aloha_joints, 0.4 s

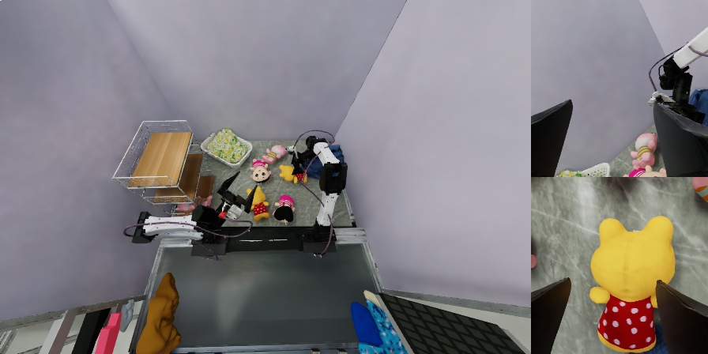R joints 2 120 103 -72 -47 -81, 400 -189 129, -2 73 -68, 99 -7 -11, 86. L joints -85 40 29 48 -30 56, 133 72 428, 56 -64 53, -41 -77 -49, 85. Camera -174 10 971, 52 -2 -86, -2 -100 1
[-1.481, 0.696, 0.510, 0.831, -0.522, 0.977, 0.99, 0.037, 2.102, 1.801, -1.253, -0.818, -1.408, 0.99]

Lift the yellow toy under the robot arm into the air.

[-1.481, 0.696, 0.510, 0.831, -0.522, 0.977, 1.00, -0.063, 2.266, 1.935, -1.413, -0.772, -1.559, 1.00]
